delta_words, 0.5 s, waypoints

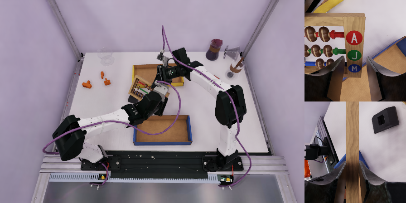R -8 779 539, -88 46 5, 41 72 56, 20. L 28 818 446, 50 51 70, 82 -2 -57, 38. Camera 966, -2 87 49, 100 2 0

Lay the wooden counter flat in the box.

R up 1 near 1 tipaway 0 close 12 L up 2 away 1 tipaway 0 close 7
